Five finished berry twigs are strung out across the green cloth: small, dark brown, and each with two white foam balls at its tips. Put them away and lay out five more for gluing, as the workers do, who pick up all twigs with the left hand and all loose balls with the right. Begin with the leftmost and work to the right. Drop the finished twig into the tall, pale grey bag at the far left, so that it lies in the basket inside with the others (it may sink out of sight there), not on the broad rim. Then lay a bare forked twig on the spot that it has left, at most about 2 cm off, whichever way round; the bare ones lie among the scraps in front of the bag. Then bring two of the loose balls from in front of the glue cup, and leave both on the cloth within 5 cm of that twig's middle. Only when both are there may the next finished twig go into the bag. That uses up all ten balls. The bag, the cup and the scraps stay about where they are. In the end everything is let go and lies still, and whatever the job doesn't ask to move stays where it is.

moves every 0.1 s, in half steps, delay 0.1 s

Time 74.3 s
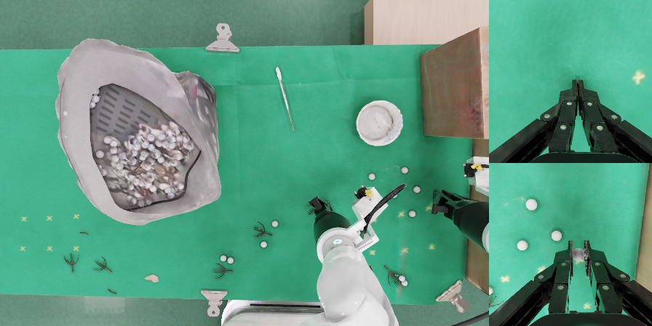C597 R598707213500600509600500496012e615585160 L539717205505599511562505422004e501584163

L506504499500500498520
L504500499500500498506
hold
hold
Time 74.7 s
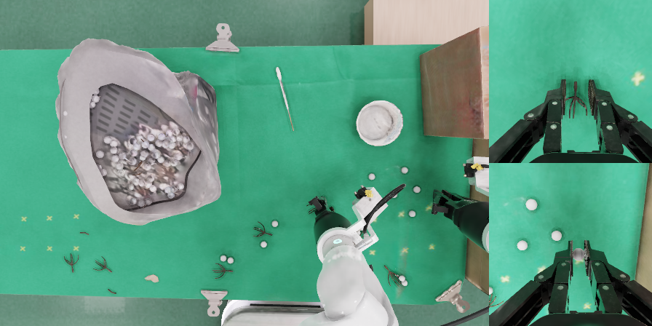C597 R598707213500600509600500496012e615585160 L539717205505599510562505422025e502585163

hold
hold
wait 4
L503482497
L505464495
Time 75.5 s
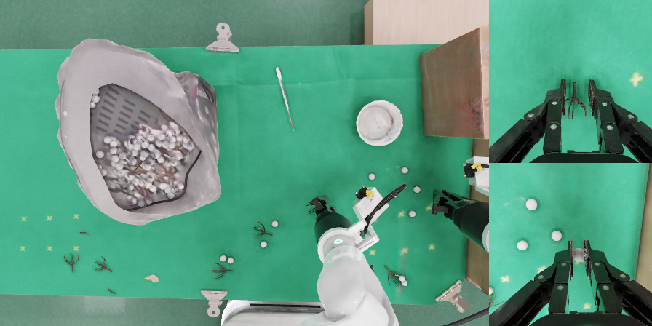C597 R598708213500600509600500496012e615585160 L540717205506599510563504422025e502584163

L524450480500496500510
L542444461498490500510
L570460441496490499514
L582478432496488499509
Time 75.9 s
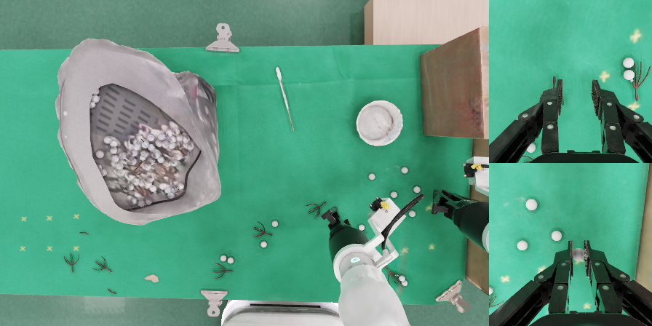C597 R598708213500600509600500496012e615585160 L547707199506599510568503427035e502576165

L567496440498492499506
L549504457
L517506485
L506504492
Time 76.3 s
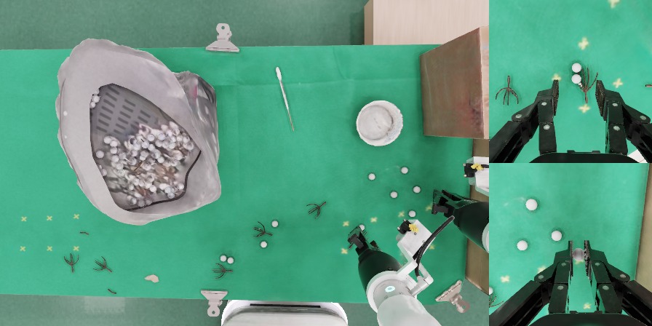C597 R598708213500600509600500496012e615585160 L559706189507599508572501430042e509574163

L498502500
hold
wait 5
L499522502498498500500
L501544504
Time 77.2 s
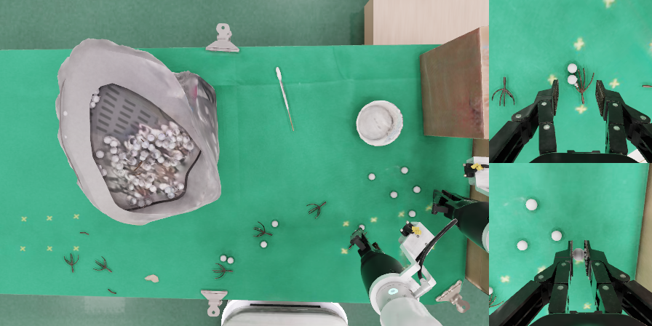C597 R598708213500600509600500496012e615585160 L559707189507599509571501430042e511576162

L501550496
L505544495
L502530500
L502522500
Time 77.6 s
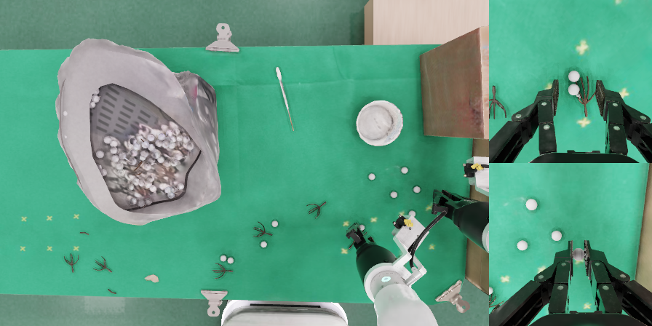C597 R598708213500600509600500496012e615585160 L559715189506600508572501431042e514583159

L502512500500498500464
L502506500500498500464
L502498501500500500474
L500494500500500500484
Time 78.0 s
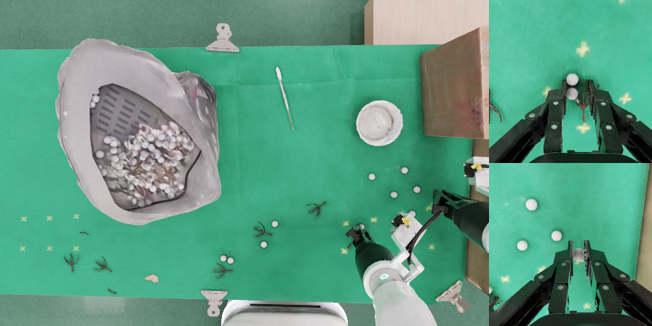C597 R598708213500600509600500496012e615585160 L559718189506599508572501431023e515585157

L500494498500498500484e489502505
L500498500500500500484e489504505
hold
hold
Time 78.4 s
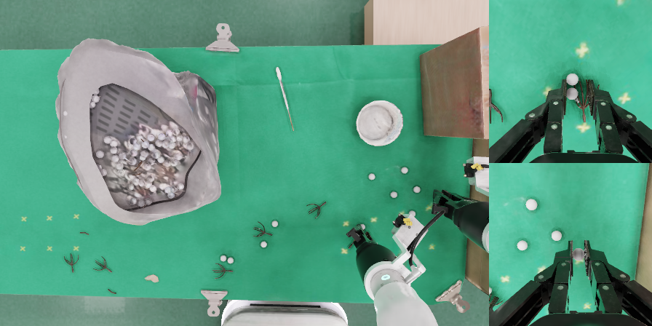C597 R598708213500600509600500496012e615585160 L559717190506599508572501431023e514586158

hold
hold
hold
L496482501
L490464502
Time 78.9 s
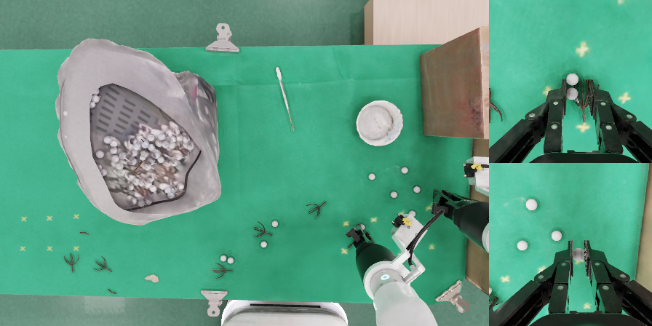C597 R598708213500600509600500496012e615585160 L560717189506600508572501431023e513585158

L467444510502506501490
L448432513502510501490
R479494499 L420420518501516506490
R459488500 L402412522501520506490
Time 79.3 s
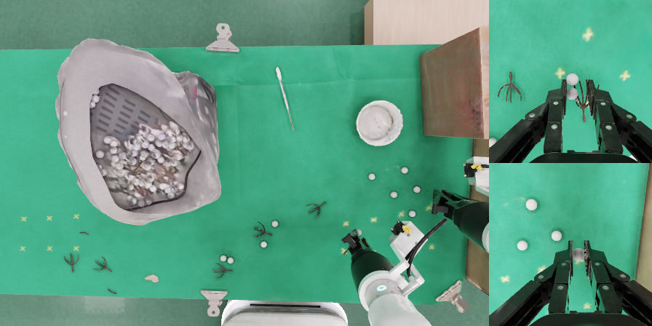C597 R597707213500600509600500496012e615585160 L553705189506600508568502427023e504574165

R421484499502496501490 L390410521502524508490
R396484497503494503490 L382412523502528508490
R375488494503492505490 L380416522502530508490e397436507
R365490495505492505490 L377420520502528508490
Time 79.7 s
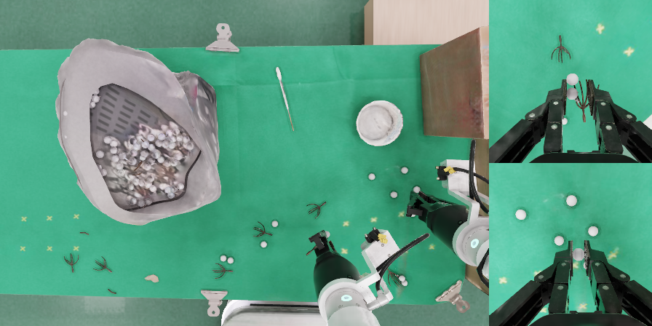C597 R582705213499599511600502496012e610585162 L532688193502600508552506415023e486559170

R356498493507492504490 L373422521500530508490
R356506493505492505490 L375424521500530508490
R362522491505490505490 L375428519500524508490
R364530493505492505490 L376432516500522506490
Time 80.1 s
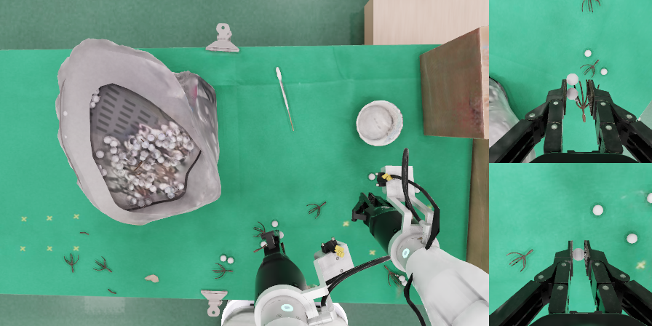C597 R555705212495599515600505499012e597587164 L507672197498600509530509405023e466548168

R390542490503494503490 L388440516499518504490
R414546493 L399448515499512504490
R451544494 L426462510500506502490
R467538492500498502490 L447474509500502500490
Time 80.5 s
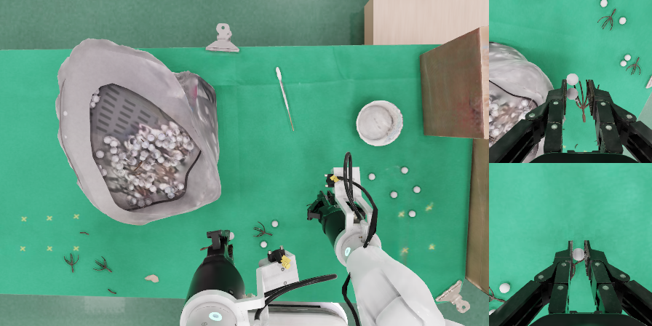C597 R536713212492598517600507502012e582592163 L485661200495599509517510402023e452542162

R484528496 L476488502
R495522497 L492496502
R496512499502498500514
R496506499500498500511
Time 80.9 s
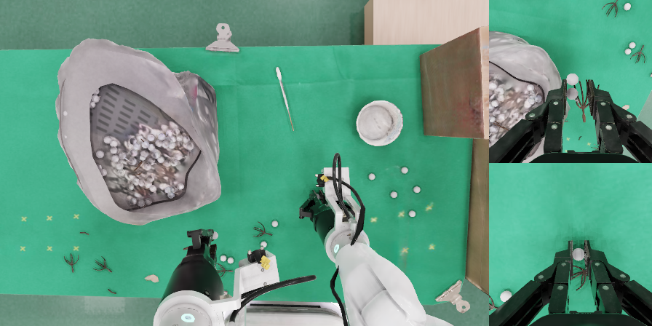C597 R534718211492598517600508502013e577595161 L480659201495600509516509402023e449541160

R498502499500498500509
hold
R496500499
hold
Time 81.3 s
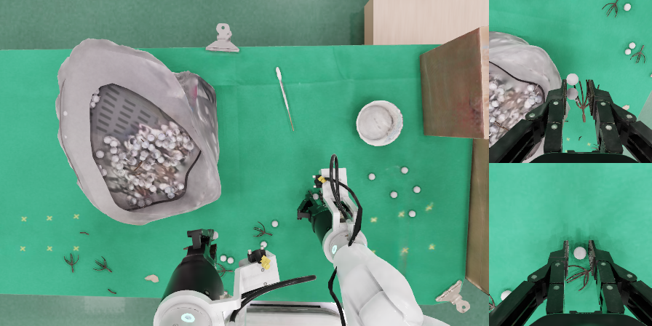C597 R533718211491598517600508503022e577595161 L480659201495600509516509402023e449541160

hold
hold
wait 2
R500486500
R504470501
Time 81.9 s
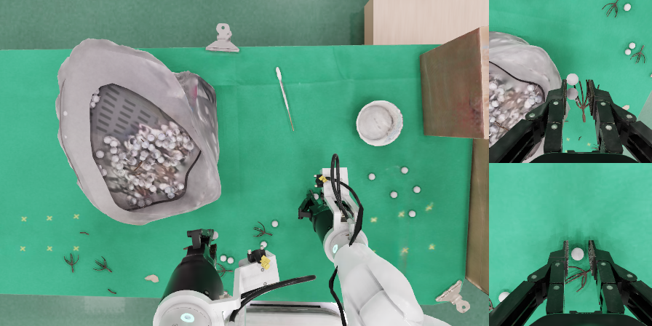C597 R533718211491598517600508503022e578595161 L480659201495600509516509402023e449541160

R534454512501496498500
R561448522503492495500
R597456533504486491507
R619466538504482491507
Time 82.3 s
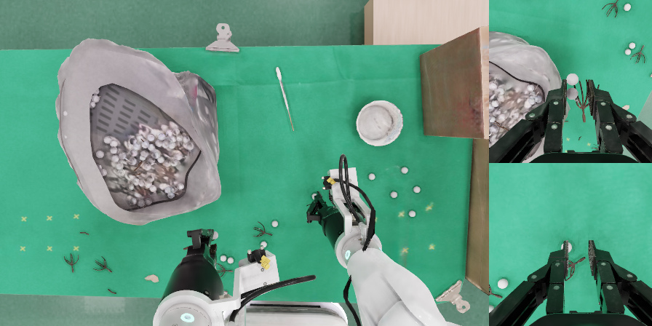C597 R539710213492598518599506510023e585591163 L480659201495600509516509402023e449541160

R619482538504486491505
R610494534504490493500
R574502523501492496500
R556504517
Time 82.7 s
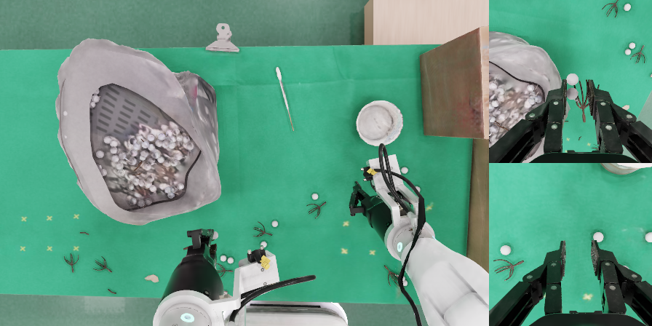C597 R560707219496598520597500522029e598588164 L480659201495600509516509402023e449541160

R525502510
R509498504
R502498501
hold
